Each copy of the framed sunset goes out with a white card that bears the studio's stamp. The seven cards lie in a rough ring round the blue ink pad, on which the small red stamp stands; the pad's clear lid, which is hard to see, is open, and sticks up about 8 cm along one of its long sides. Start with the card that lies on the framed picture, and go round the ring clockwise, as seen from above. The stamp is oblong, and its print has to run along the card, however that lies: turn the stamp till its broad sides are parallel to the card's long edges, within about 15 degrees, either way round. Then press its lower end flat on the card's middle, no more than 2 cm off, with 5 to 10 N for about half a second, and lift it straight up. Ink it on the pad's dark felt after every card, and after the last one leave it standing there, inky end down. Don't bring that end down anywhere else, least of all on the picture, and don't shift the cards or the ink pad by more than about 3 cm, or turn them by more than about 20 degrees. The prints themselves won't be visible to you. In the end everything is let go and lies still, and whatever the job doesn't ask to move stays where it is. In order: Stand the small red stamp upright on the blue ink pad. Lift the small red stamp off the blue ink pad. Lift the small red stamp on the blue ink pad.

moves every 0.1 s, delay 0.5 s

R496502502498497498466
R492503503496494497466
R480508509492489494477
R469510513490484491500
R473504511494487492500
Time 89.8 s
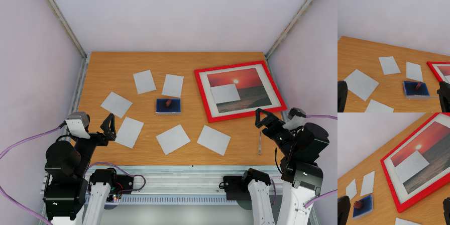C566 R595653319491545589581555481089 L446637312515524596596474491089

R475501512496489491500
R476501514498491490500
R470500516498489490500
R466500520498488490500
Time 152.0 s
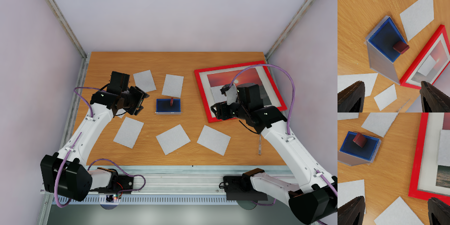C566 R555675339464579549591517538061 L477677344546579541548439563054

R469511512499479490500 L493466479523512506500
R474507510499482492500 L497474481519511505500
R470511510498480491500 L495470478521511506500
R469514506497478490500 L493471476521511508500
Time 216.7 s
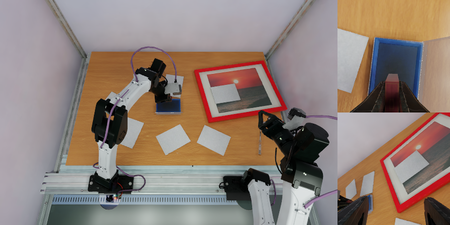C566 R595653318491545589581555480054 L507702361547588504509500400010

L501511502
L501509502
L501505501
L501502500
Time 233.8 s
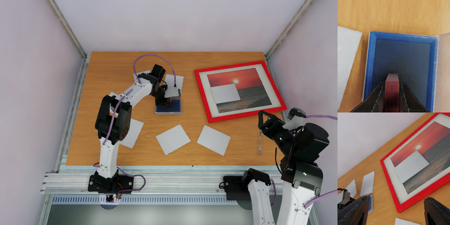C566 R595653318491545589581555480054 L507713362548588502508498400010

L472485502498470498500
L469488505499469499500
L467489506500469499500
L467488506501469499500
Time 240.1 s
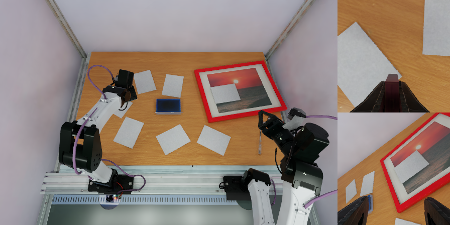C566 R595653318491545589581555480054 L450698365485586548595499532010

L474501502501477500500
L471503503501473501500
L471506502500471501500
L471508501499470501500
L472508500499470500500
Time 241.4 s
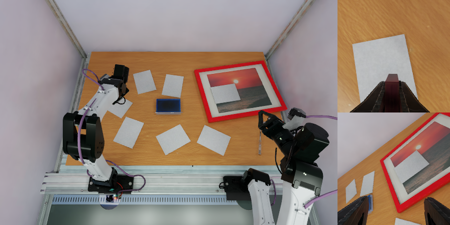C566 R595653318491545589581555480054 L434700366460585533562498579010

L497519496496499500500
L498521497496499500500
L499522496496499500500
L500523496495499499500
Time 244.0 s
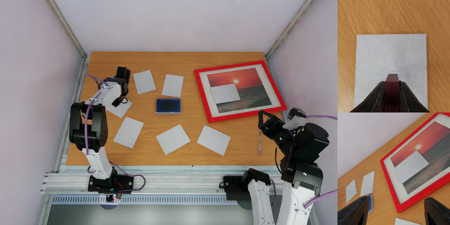C566 R595653318491545589581555480054 L431710365457587523551502586010

L503512496497502498500
L504518490493502497500
L505524485491502496500
L507530480488502496500
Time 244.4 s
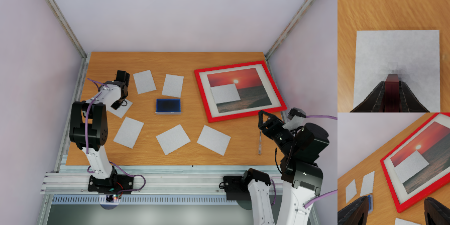C566 R595653318491545589581555480054 L430717364457588522550503586010

L506529480488502496500
L506528480488502496500
L506528480488502496500
L506528480488502496500
L504519488492502498500
L502510495496502499500
L501490499498502500500
L500470503500503501500
L505467503500511500500
L509465504501518500500
L515467505502525500500
L520471504502529500500
L525478503501531500500
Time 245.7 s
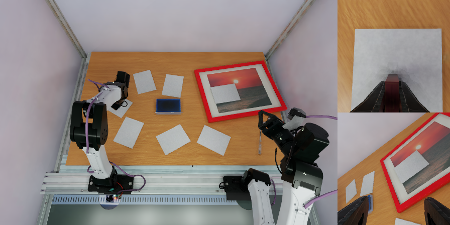C566 R595653318491545589581555480054 L430717364457588522550503586010

L529482504501532500500
L534482505502533500500
L537481506503533500500
L538480507504533500500
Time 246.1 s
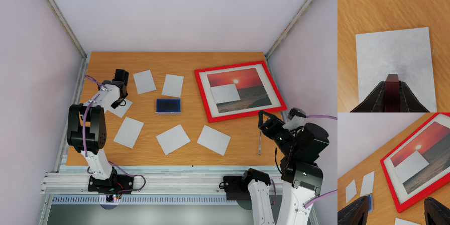C566 R595653318491545589581555480054 L432710364461588528563503578010

L538480507504533499500
L538480506504533499500
L539480506504533499500
L540481505504533499500
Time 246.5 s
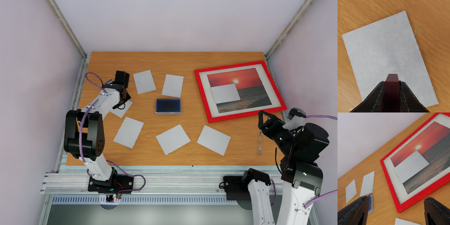C566 R595653318491545589581555480054 L439709363470589534581504558010

L542481505504534499500
L542482504504534499500
L542481503504533499500
L542480503505533499500
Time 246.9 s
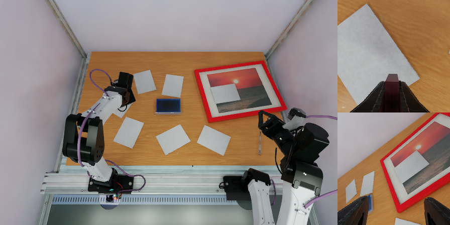C566 R595653318491545589581555480054 L448707363482590540594504534010

L543479504505533499500
L544478505506534498500
L545476506506534497500
L545474508507534497500
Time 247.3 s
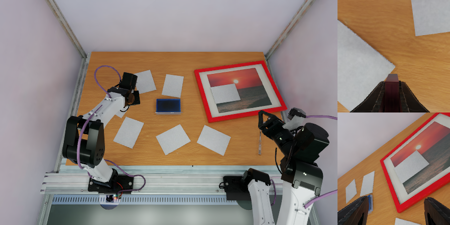C566 R595653318491545589581555480054 L458706363494590542600503507010

L546473510507533497500
L536477508506526497500
L534483505504524498500
L530488502502523498500
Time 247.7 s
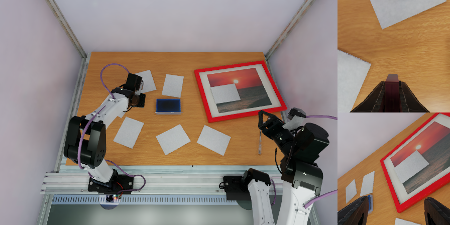C566 R595653318491545589581555480054 L467707361505591540598503480010

L531489502502522498500
L527488502502518498500
L525488502503517498500
L523488502502515498500
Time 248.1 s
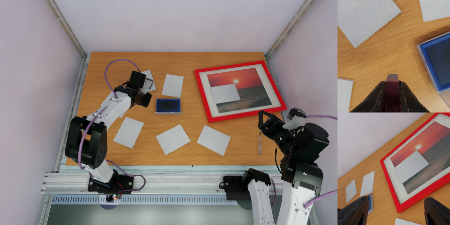C566 R595653318491545589581555480054 L476702363517589542591502458010

L523488503502515498500
L523488503502515498500
L523488502502515498500
L523488501502515497500
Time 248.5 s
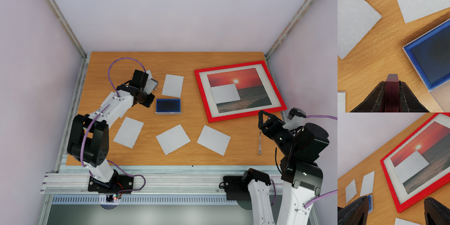C566 R595653318491545589581555480054 L480702362522590538584502446010

L520489501502512497500
L517489501502510497500
L514489501502507497500
L514489502502506497500
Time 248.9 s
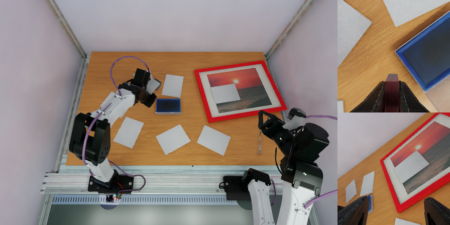C566 R595653318491545589581555480054 L483702363525590536579503438010

L513489502502506497500
L513488503502506497500
L513488503502506497500
L513488503502505497500
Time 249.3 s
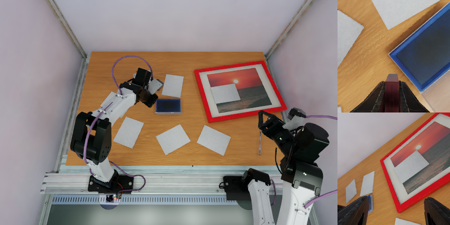C566 R595653318491545589581555480054 L485702362528590534575502434010

L513489503502505497500
L513489503502505497500
L513489503502505497500
L513489503502505497500
L513489502502505497500
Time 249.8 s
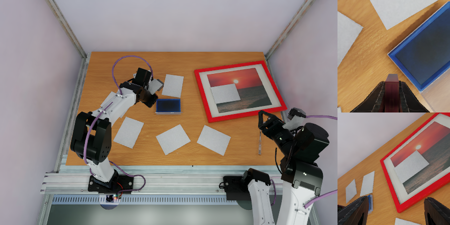C566 R595653318491545589581555480054 L485702362528590534575502434010

L513488503502505497500
L511489502502505498500
L509492501502504498500
L508493501502503498500
L508494501502503498500
L508494501502503498500
L507494501502503498500
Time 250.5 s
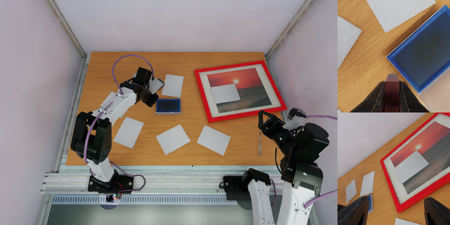C566 R595653318491545589581555480054 L486701363529589534574502433010

L508494501501503498500
L508493501502503498500
L507494501501503498500
L507494501502503498500
L508493501502503498500
L507494501502503498500
L517493500501511498500
L526492500501519499500
L534492499501526499500
L537492498501530498500
L536494495501531498500
L534494494500532498500
L532494493500532498500
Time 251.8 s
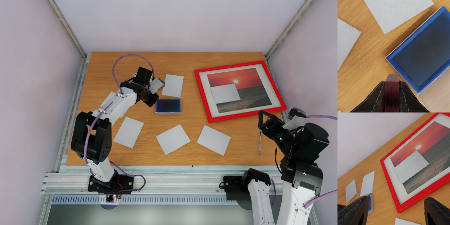C566 R595653318491545589581555480054 L488701363531589533571502429010

L531494492500533498500
L526496490500533498500
L523497490500533498500
L516504490499526498500
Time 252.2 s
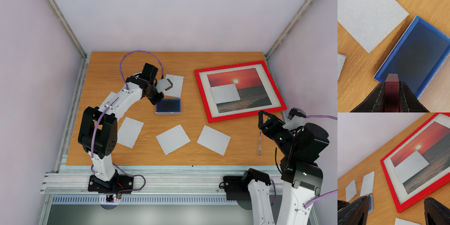C566 R595653318491545589581555480054 L497700364538589525551502414010

L512508491498519497500
L508510491497512497500
L507508493498509496500
L507506495498506496500
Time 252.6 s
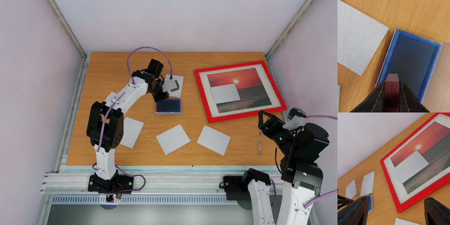C566 R595653318491545589581555480054 L504701364543589514526503403010

L508505496499506496500
L507507497498505496500
L507509497498505496500
L507507498499504495500
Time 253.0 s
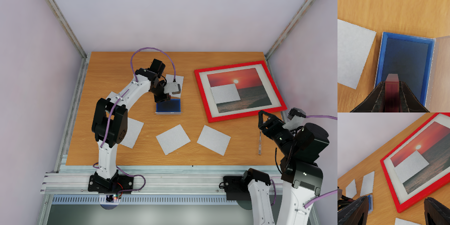C566 R595653318491545589581555480054 L505705363544589507513501401010

L506503499500503495500
L505500499500503495500
L504500497499503496500
L503500496499503497500
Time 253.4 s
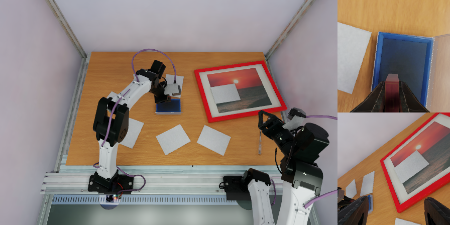C566 R595653318491545589581555480054 L506707362545589504510499401010

L503500496499502497500
L503501496499502497500
L503501496499502497500
L503501496498502497500
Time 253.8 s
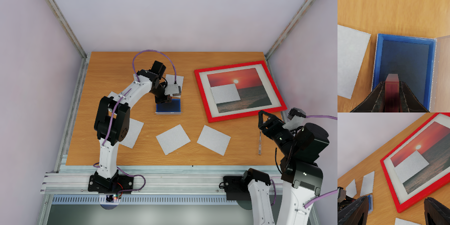C566 R595653318491545589581555480054 L507708363546589504509500400010

L503501496498502497500
L503501496498502497500
L503501496498502497500
L503500496498502497500
L503500496498502497500
L502501496499502498500
L501501496
L501501497
L501501497
L501501497
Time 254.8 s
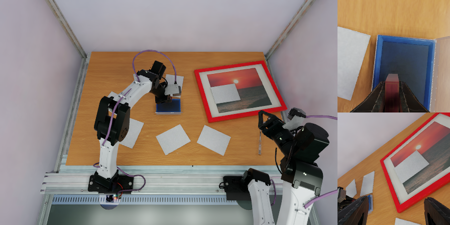C566 R595653318491545589581555480054 L507708363547588504509500400010

L501501497
L501501497
L501501497
L501501497
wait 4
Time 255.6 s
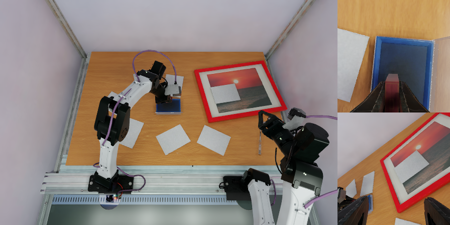C566 R595653318491545589581555480054 L507708362548588503507500400010

hold
hold
L500508501
L500516501500499499500
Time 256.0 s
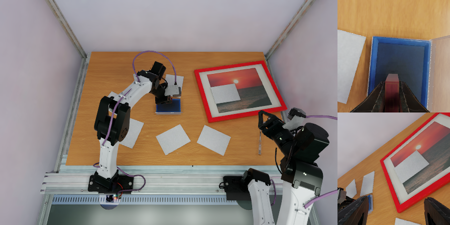C566 R595653318491545589581555480054 L507708362548588502507499400010

L498518499499499500500
L498517499498499501500
L495517498497499503500
L493520495495499504500
L489526490493499507500
L486533486491499509500
L486533487491499510500
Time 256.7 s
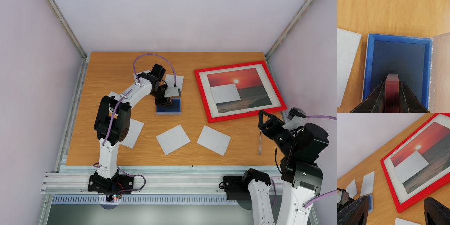C566 R595653318491545589581555480054 L507712361548588501507498400010

L486532487491499510500
L486532487492499510500
L486532487492499510500
L491521493495499507500
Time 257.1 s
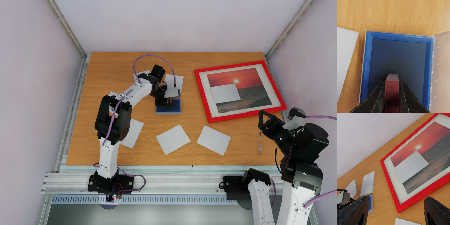C566 R595653318491545589581555480054 L507713361549587501507497400010

L496509499498499503500
L499488502500499502500
L501467505502498500500
L498463508502490500500
L495462512503483500500
L489467515502476500500
L484469520503471501500
L479474524503469501500
L475478528504467501500
L474480530504467501500
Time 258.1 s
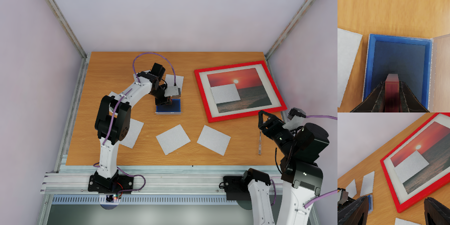C566 R595653318491545589581555480054 L507710361549587502511496401010

L474480531505466501500
L474478533506466501500
L474477533506466501500
L472477534506467501500
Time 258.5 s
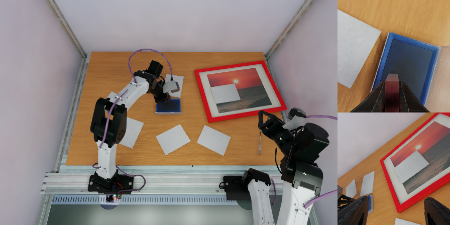C566 R595653318491545589581555480054 L504705366547587512534495406010

L471477535506466501500
L471476536507466502500
L471475537507466502500
L472474539508466502500
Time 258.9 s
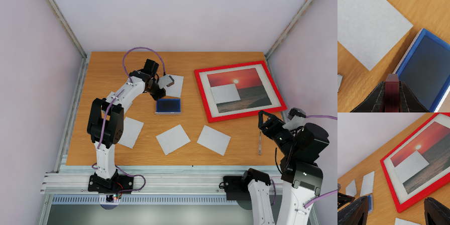C566 R595653318491545589581555480054 L497705372541588524558495419010

L472475541509466501500
L470481540507465502500
L470487538506465502500
L470491537505465502500
